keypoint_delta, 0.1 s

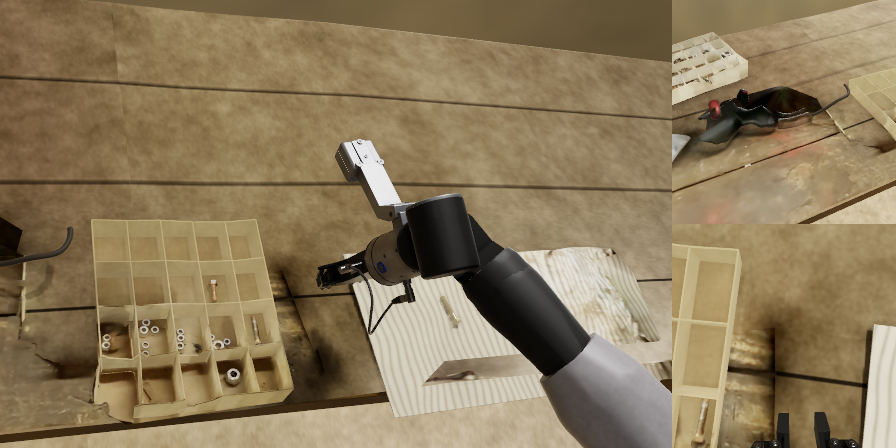R 256 763 537, -13 93 33, 93 0 36, 17. L -283 622 148, 9 57 82, 99 1 -12, 70. Camera 849, 25 75 62, 95 -32 0

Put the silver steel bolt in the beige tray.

R572501504502500500493500499
